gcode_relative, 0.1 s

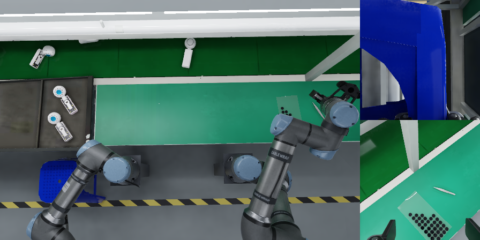R 257 -589 411, 36 -30 -88, -63 -77 1, 88. L -157 788 -315, 99 13 1, -1 0 100, 31. Camera -17 6 1494, 19 0 -98, -2 -100 0

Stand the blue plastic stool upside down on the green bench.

T2 G91 G1 X0.1 Y0.1 Z1.5 A0.0 B0.0 C0.0 S0.3
